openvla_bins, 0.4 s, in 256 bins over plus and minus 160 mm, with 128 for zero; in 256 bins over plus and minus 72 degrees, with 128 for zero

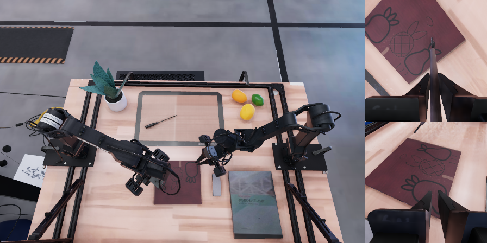R 67 175 967, -76 51 41, -37 -85 38, 7. L -116 214 890, 16 47 87, -63 72 -28, 12. Camera 1001, 1 -43 -90

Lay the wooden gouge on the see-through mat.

125 118 109 156 89 116 31 143 119 130 139 175 146 0
